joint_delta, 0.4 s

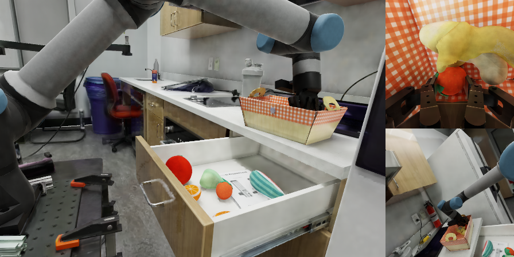R joints -186 -44 58 -97 -112 -99, 758 -42 236, -15 -37 -92, 98 4 -17, 40. Camera 223 -466 388, 37 89 -27, 93 -37 5

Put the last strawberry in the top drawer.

R508502461545499507460
